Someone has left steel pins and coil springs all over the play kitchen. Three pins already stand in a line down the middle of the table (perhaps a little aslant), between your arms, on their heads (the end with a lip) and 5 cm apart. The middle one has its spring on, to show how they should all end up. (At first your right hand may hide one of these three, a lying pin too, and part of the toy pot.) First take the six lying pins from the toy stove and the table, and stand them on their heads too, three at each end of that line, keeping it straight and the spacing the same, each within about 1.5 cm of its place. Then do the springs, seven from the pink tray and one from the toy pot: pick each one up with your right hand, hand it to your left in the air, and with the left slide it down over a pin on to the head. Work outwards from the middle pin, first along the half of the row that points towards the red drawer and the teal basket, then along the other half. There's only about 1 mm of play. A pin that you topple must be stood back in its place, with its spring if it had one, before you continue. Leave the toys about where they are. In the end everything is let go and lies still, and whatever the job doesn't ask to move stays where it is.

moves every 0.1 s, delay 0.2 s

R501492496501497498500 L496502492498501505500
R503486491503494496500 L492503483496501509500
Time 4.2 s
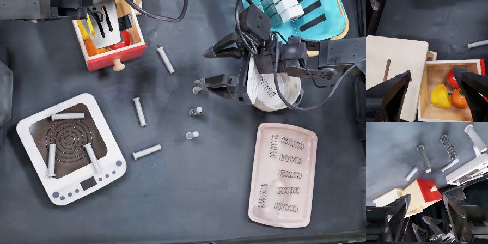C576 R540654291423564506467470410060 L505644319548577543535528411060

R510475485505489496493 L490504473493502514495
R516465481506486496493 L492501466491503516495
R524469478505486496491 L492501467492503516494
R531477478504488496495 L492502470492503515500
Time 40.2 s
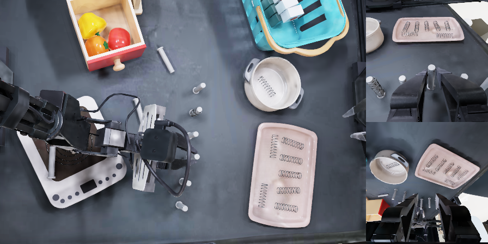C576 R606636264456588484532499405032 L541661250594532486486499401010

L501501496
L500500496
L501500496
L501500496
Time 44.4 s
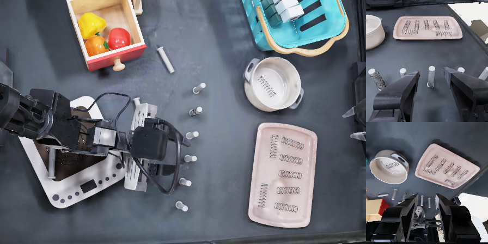C576 R606636264456588484532499405032 L537658251594532486488494401034

L479494496486496513500
L479498496485495514500
L478499496485495515500
L478499496485495515500
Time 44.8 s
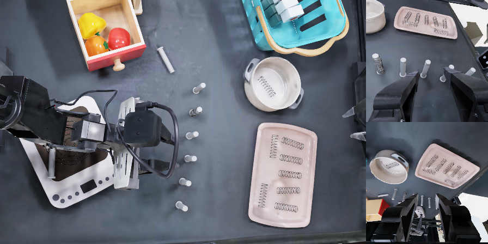C576 R606636264456588484532499405032 L529655251589542485496474403034

L478500497486494515500
L478500499486493515500
L479500498486493515500
L479499498486493515500
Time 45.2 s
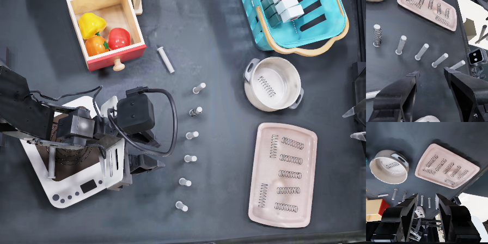C576 R606636264456588484532499405032 L522655250582554483511455411034

L478500499487493515500
L479500501488493516500
L480500501488493516500
L480500501488492516500
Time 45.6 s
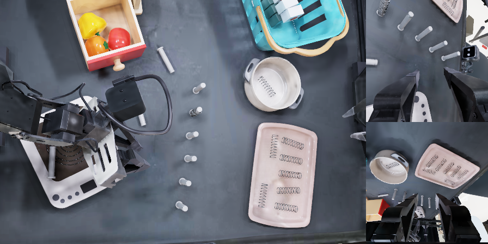C576 R606636264456588484532499405032 L514655250573564479528442423034

L480499500488492515500
L481499499487491515500
L481499499487491516500
L480500499488491517500
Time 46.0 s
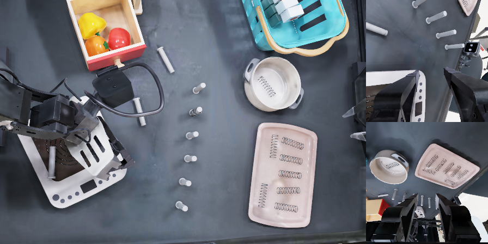C576 R606636264456588484532499405032 L506655250563573475547438437034

L480499499489491517500
L481497499490491516500
L483496499490491516500
L483496499490491516500
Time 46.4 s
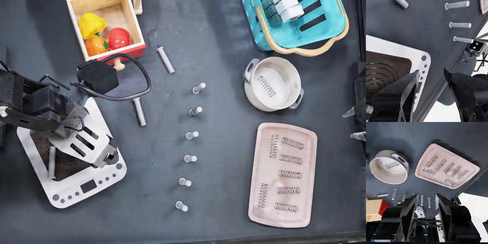C576 R606636264456588484532499405032 L498656250551581470567441455034

L484495499490490516500
L484494499491490517500
L484494498491490517500
L483495498491491517500
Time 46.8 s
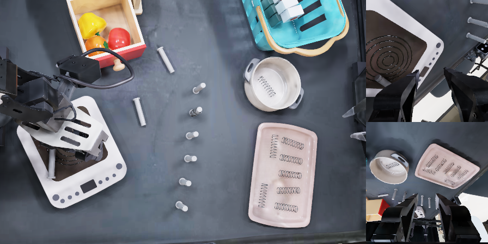C576 R606636264456588484532499405032 L490656251538586465583452472034

L483495499491490517500
L484494499492491516500
L484494499493491516500
L484495498494493513500
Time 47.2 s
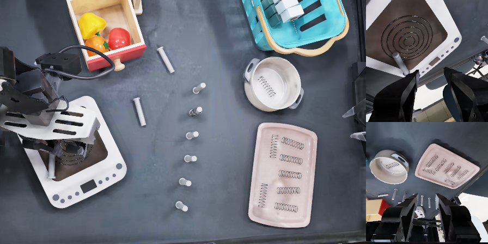C576 R606636264456588484532499405032 L483656251525588460594468488034

L485497499495494511500
L491497499497497506500
L492503499498498508500
L492508498498499510500
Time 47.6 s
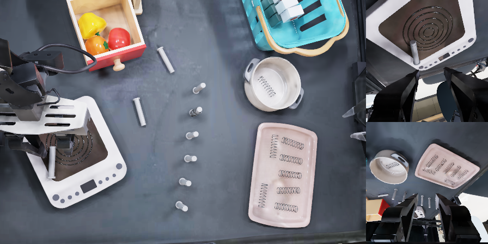C576 R606636264456588484532499405032 L478655251518588456598479498034

L492509499498500510500
L495506499499500507500
L496506498499500507500
L497508498499501508500
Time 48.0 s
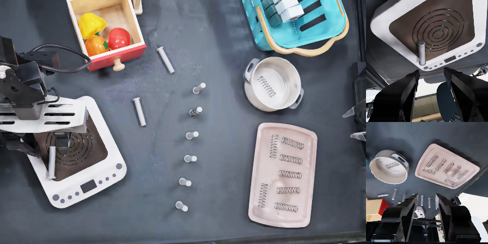C576 R606636264456588484532499405032 L476657251512589455599487500034

L497509498499501509500
L498508498500500508500
L501504498500501505500
L502501498499501503500
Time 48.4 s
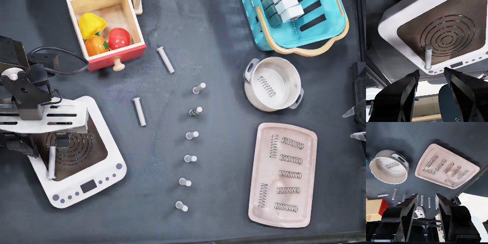C576 R606636264456588484532499405032 L475660251505589455600495501034

L503499498
L503498498
L504497498
L504497498
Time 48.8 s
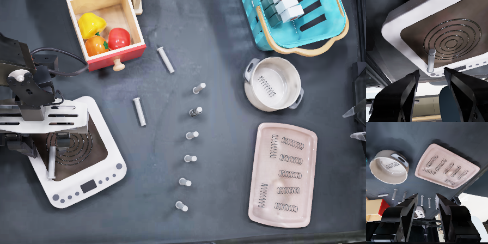C576 R606636264456588484532499405032 L474661251503589455600498501034

L503498499
hold
hold
hold
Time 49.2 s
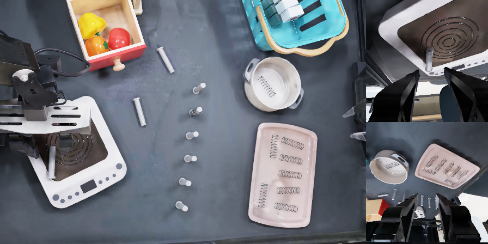C576 R606636264456588484532499405032 L475661251502589454600498500034

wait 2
L498507500
L495514499500502500500
L495519500
L493520500
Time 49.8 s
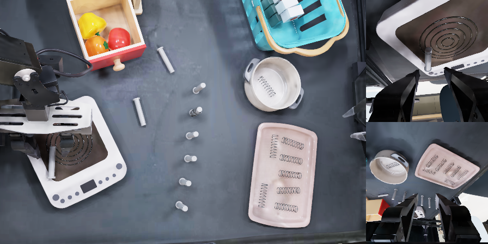C576 R606636264456588484532499405032 L476662251503589454600497499034

L493517500
L494514500
L493510500
L493507500
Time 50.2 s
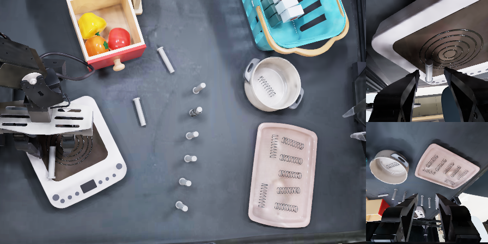C576 R606636264456588484532499405032 L476667251502589454600497498034

L494505501
L493504501
L493504501501500501466
L493504501501499501466
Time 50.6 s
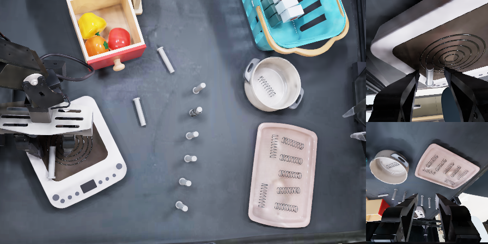C576 R606636264456588484532499405032 L476668251502589454600497498034

L494504500501500501480
L494503500500500501491
L495503500501500501491
L495503500501500501491
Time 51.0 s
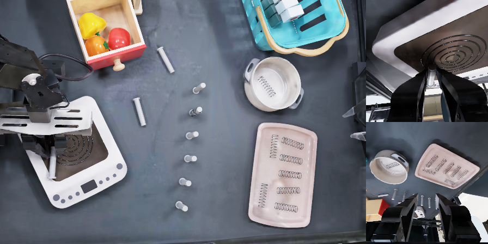C576 R606636264456588484532499405032 L476668251503589454600496499010

L496492502
L497481503
L506471508506501500491
L517467514510501498491
L526471520514502497491
L530477522516503497491
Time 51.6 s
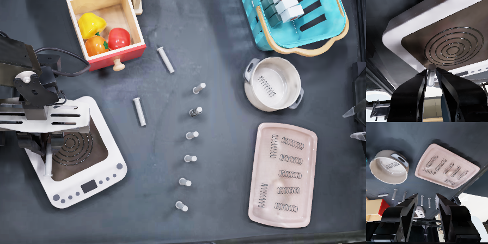C576 R606636264456588484532499405032 L476661253501591459600499500010

L527483519514503497491
L527487520514503497491
L532489523516503496491
L530490521515502496491
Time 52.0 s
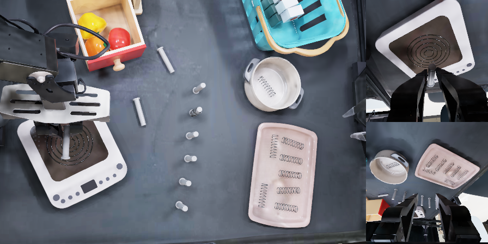C576 R606636264456588484532499405032 L484655261502597475600498498010

L531492522516502496491
L533492524517502496491
L531494522516503497491
L532494522516503496491
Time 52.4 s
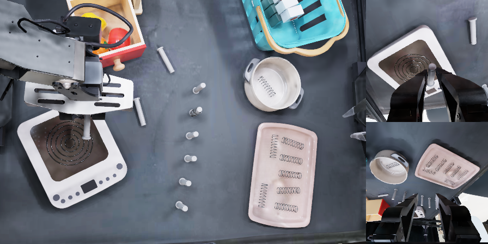C576 R606636264456588484532499405032 L493654270503600495600497497010

L534494524517503496491
L532493522515503496491
L533494523516503496491
L536493524517502495491
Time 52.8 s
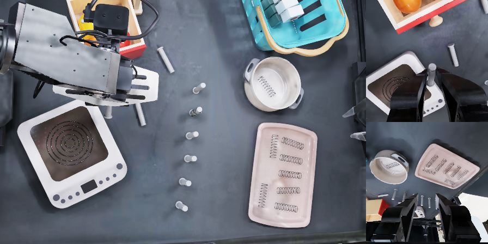C576 R606636264456588484532499405032 L502654279503599513600498494010

L532493521516502496491
L534492522516503495491
L536491524517503495491
L533491522516503495491
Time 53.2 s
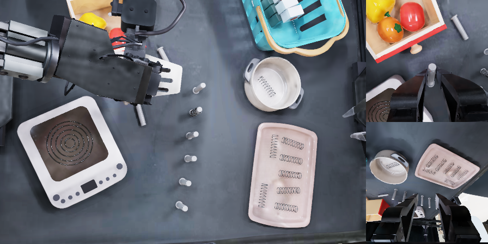C576 R606636264456588484532499405032 L512655288504595532600498493010

L534491522517503495491
L536490523518503495491
L533490521516503495491
L534490522516503495491
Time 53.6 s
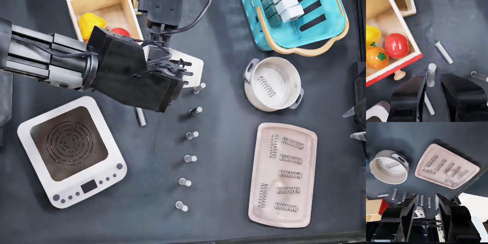C576 R606636264456588484532499405032 L521655298506587550600498490010

L536490524518502495491
L534490521516502495491
L533491523516502495491
L536493525518502494491
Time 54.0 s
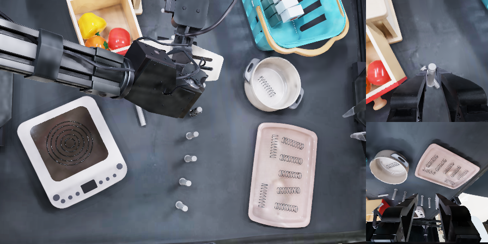C576 R606636264456588484532499405032 L531656306508576565599499488010

L532493524516502495491
L532494525517502495491
L532495524516501494491
L530495523515501494491
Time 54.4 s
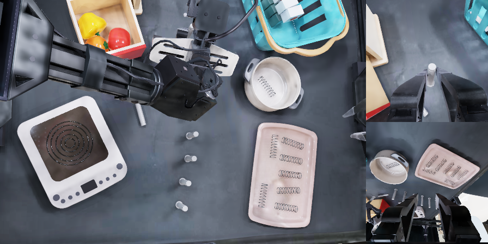C576 R606636264456588484532499405032 L540658314511562578599501485010

L525495518512501495491
L520495514510501495491
L517495511508501495491
L515493510506501495491
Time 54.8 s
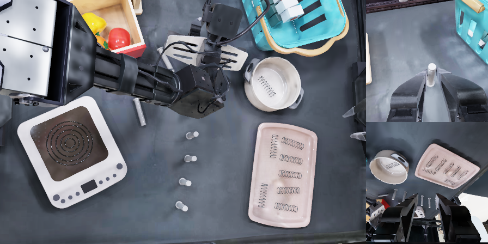C576 R606636264456588484532499405032 L547663321512550586599502485010

L512490507505500495491
L510490505504500495491
L508491504503500496491
L508491503502500496491
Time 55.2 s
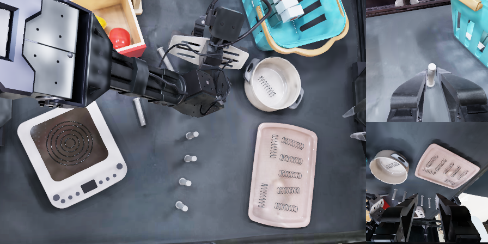C576 R606636264456588484532499405032 L549665323513546588599502484010

L508492503502500495491
L508491502502500495491
L508489502502500496491
L507488502501500496491
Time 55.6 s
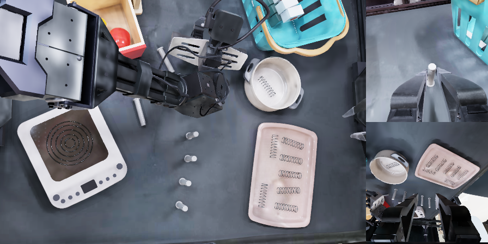C576 R606636264456588484532499405032 L550667323514544589599502484010

L505488501501500496491
L505487502500500496491
L505487501500500496491
L504488502500500497491
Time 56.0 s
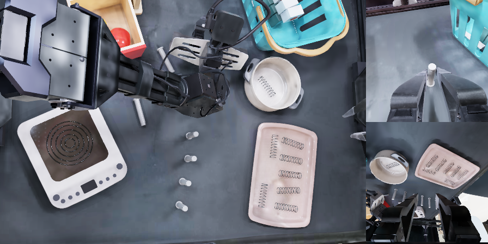C576 R606636264456588484532499405032 L551667323514544589599502484010

L505488501500500497491
L504489501500500497491
L503490500
L503492500
L502496500
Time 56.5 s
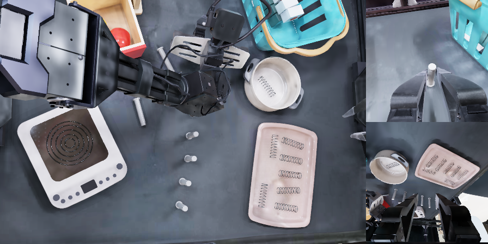C576 R606636264456588484532499405032 L551666324514544589599500484010

L501498500
hold
hold
hold
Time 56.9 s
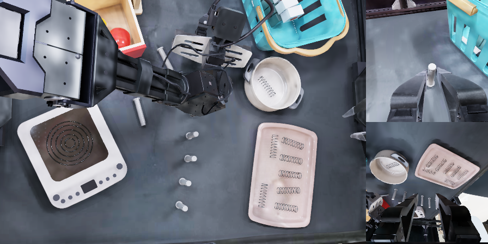C576 R606636264456588484532499405032 L552665324515543589599499484010

hold
L499503499
L498507498
L498508497
L497511497
L497514497
L496515497
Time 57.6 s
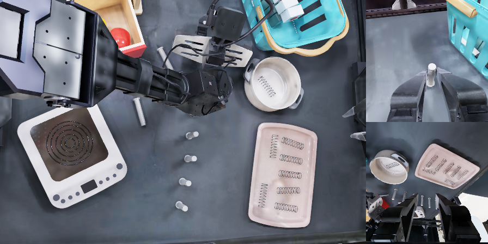C576 R606636264456588484532499405032 L552665324515543589599497485010

L496516497500501503491
L497516498
L497515498500501503491
L496514497500501503491
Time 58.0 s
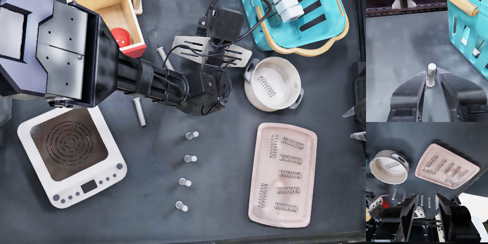C576 R606636264456588484532499405032 L552666324515543589599496485010

L497512497500501503525
L497511497500501503525
L497511497500501503519
L496511497500500503500
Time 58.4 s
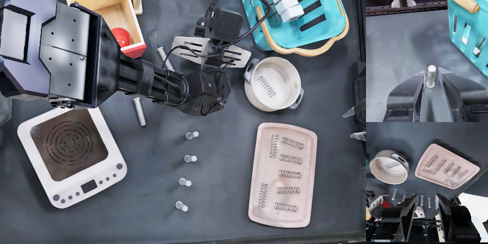C576 R606636264456588484532499405032 L552666324515543589599496485031

L497509498
L498506497
L498504498
L499501498
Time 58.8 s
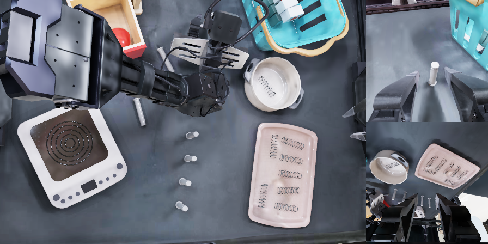C576 R606636264456588484532499405032 L551669324514543589599498485034

L499501498
hold
hold
hold
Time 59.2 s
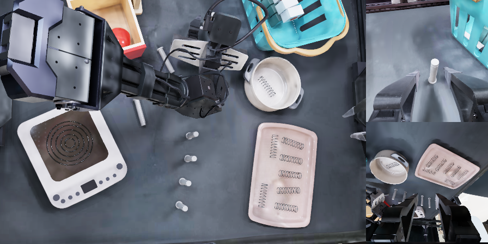C576 R606636264456588484532499405032 L551669323514543589599499485034

hold
L501491497
L502483494
L502472491500502501500
L504461488500503501500
L501463487500506505500
L497470487501509509500
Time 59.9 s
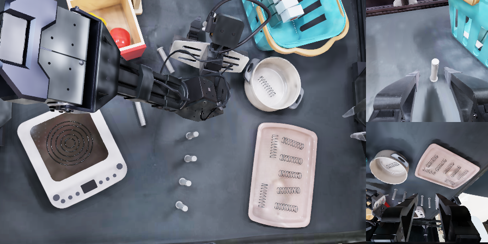C576 R606636264456588484532499405032 L551664321514543589599502483034

L495477488501512512500
L494481487501513514500
L493485487500514515500
L493486487500515515500
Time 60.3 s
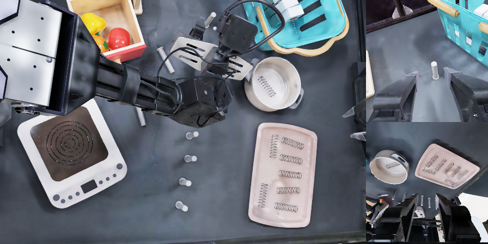C576 R606636264456588484532499405032 L549657316518545587594519471034

L493486486500515515500
L493487487501515516500
L492489486501515516500
L492491486500514515500
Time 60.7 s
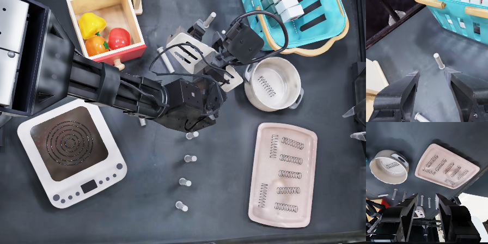C576 R606636264456588484532499405032 L545654312524549584580539454034

L492493485500514515500
L492494485500514516500
L492495485500514516500
L492495484500514515500
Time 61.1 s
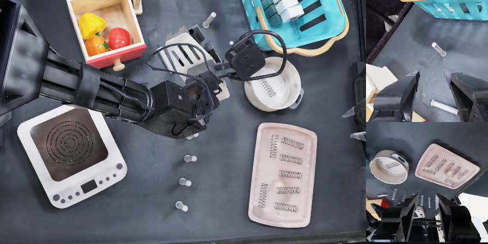C576 R606636264456588484532499405032 L542653307527555579560555442034

L492496485500515515500
L491496485500515515500
L491497485500514516500
L491497484500514516500
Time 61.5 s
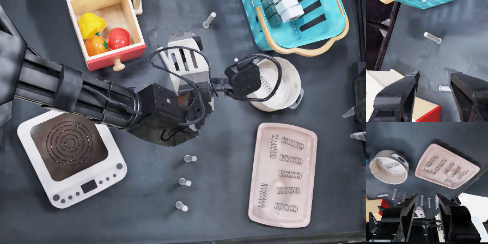C576 R606636264456588484532499405032 L538652302528560575534566434034

L492496484500514515500
L491497485500514515500
L492497485500514516500
L491498484500514516500
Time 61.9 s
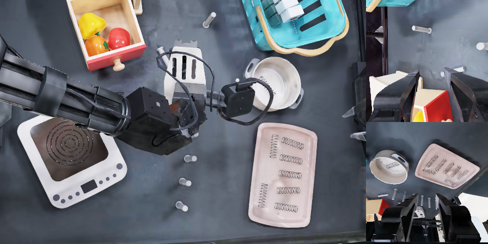C576 R606636264456588484532499405032 L534652296528566570506572431034

L491497485500513516500
L491497485500513515500
L491497484500513516500
L492497484500514516500
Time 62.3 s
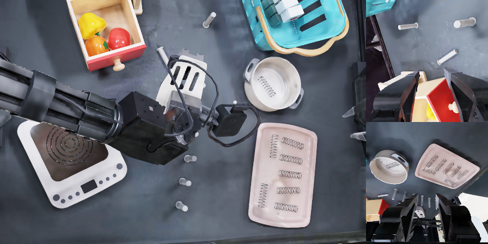C576 R606636264456588484532499405032 L530653291524571566476570433034

L493496484500514515500
L494495484499513515500
L494495483499513515500
L495494482499513514500
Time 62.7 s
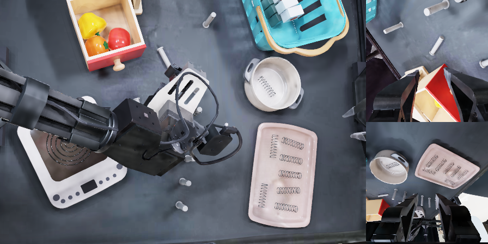C576 R606636264456588484532499405032 L526653287518576563449562441034

L495496483499514514500
L496497483499514514500
L497500484499514515500
L497504485500513515500
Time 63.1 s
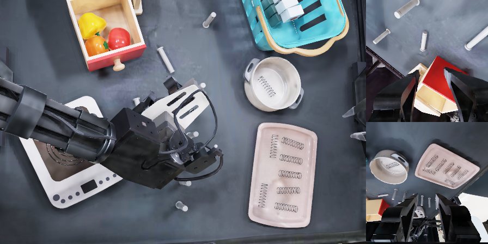C576 R606636264456588484532499405032 L522653282512579560427548452034

L497507485500513515500
L496510485500513516500
L497510485500514516500
L497510485500514516500
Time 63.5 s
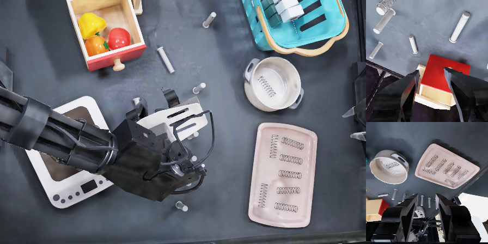C576 R606636264456588484532499405032 L519655277506580559411531467034

L497510485500513516500
L496511486500513516500
L498513489499510512500
L500514491499507508500
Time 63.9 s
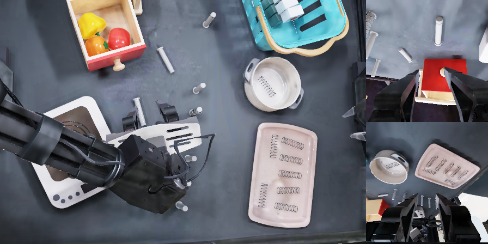C576 R606636264456588484532499405032 L516659273499580560402510484034

L502513493499504505500
L504509493499503502500
L504507495
L505507495498502500500
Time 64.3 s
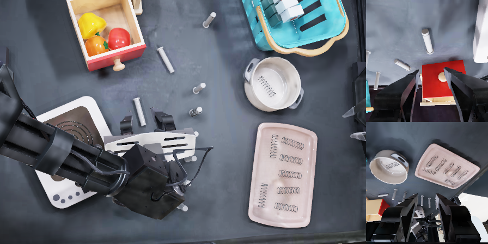C576 R606636264456588484532499405032 L515663272495580560401502490034

L504509496
L504510496
L503508497
L502505498
